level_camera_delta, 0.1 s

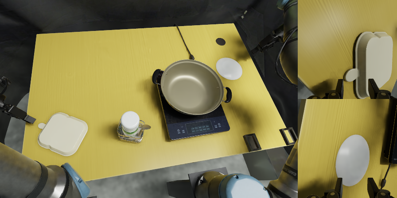R 604 673 610, -66 68 -30, -62 -73 -29, 40. L -412 720 230, 68 68 -26, 64 -73 -24, 40. Camera 762, 8 90 43, 100 -9 0

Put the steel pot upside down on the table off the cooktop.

R500500500500500500499 L499457510500499499501
